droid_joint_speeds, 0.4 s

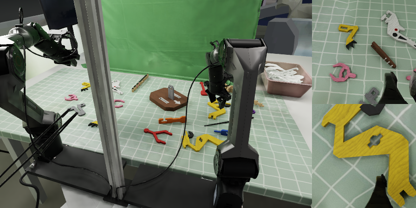R joints 13 111 -78 -16 52 68, 406 -246 64, 20 -17 -97, -70 -71 -2, 51. L joints 28 55 -46 -26 42 32, 275 369 229, 74 7 -67, 10 -100 0, 22. Camera -390 -207 531, 81 25 -54, 29 -96 0

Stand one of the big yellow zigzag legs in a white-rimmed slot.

[0.00, 0.00, 0.02, 0.00, -0.02, 0.00, 0.48, 0.00, 0.00, 0.00, 0.00, 0.00, 0.00, 0.78]
